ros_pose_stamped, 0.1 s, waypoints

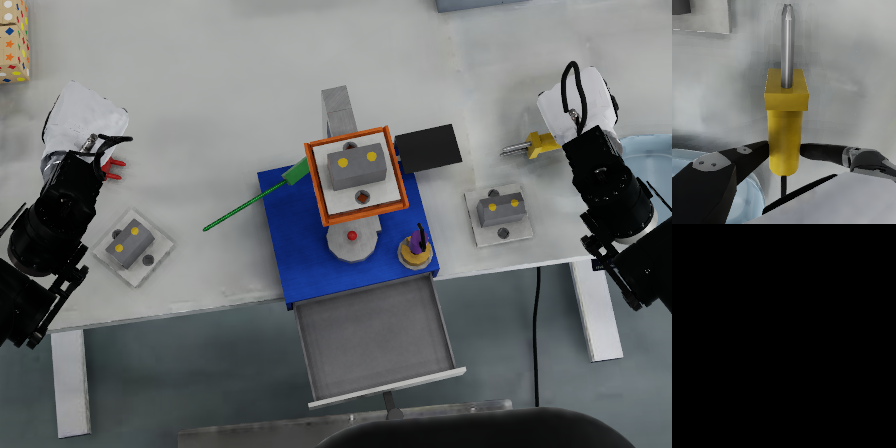R 539 -279 34, 4 -12 -99, 97 22 1, 21, tips -15 123 191, -16 172 200, -26 128 150, -48 134 144, -69 139 137. L 533 309 64, -1 1 -100, 93 -36 -1, 51, tips 57 119 194, 59 192 202, 60 136 146, 80 139 136, 101 145 128. Camera 95 35 1181, 29 -1 -96, -5 -100 0
right_pose: {position: {x: 0.5390, y: -0.2788, z: 0.0338}, orientation: {x: 0.622, y: 0.780, z: -0.038, w: 0.053}}
right_gripper: {position: 0.0206}
right_thumb: {thumb_x: -0.0150, thumb_y: 0.1234, thumb_z: 0.1912}
right_index: {index_x: -0.0163, index_y: 0.1719, index_z: 0.2003}
right_middle: {middle_x: -0.0263, middle_y: 0.1277, middle_z: 0.1498}
right_ring: {ring_x: -0.0478, ring_y: 0.1342, ring_z: 0.1436}
right_little: {little_x: -0.0688, little_y: 0.1395, little_z: 0.1375}
left_pose: {position: {x: 0.5326, y: 0.3085, z: 0.0639}, orientation: {x: -0.824, y: -0.567, z: 0.000, w: 0.009}}
left_gripper: {position: 0.0513}
left_thumb: {thumb_x: 0.0573, thumb_y: 0.1193, thumb_z: 0.1936}
left_index: {index_x: 0.0595, index_y: 0.1919, index_z: 0.2017}
left_middle: {middle_x: 0.0598, middle_y: 0.1355, middle_z: 0.1463}
left_ring: {ring_x: 0.0798, ring_y: 0.1394, ring_z: 0.1364}
left_little: {little_x: 0.1007, little_y: 0.1447, little_z: 0.1285}

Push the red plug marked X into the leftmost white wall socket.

right_pose: {position: {x: 0.5394, y: -0.2790, z: 0.0345}, orientation: {x: 0.622, y: 0.781, z: -0.037, w: 0.045}}
right_gripper: {position: 0.0021}
right_thumb: {thumb_x: -0.0151, thumb_y: 0.1227, thumb_z: 0.1913}
right_index: {index_x: -0.0163, index_y: 0.1721, index_z: 0.2003}
left_pose: {position: {x: 0.5371, y: 0.3214, z: 0.0517}, orientation: {x: -0.814, y: -0.581, z: 0.002, w: 0.006}}
left_gripper: {position: 0.0482}
left_thumb: {thumb_x: 0.0573, thumb_y: 0.1192, thumb_z: 0.1936}
left_index: {index_x: 0.0595, index_y: 0.1920, index_z: 0.2017}
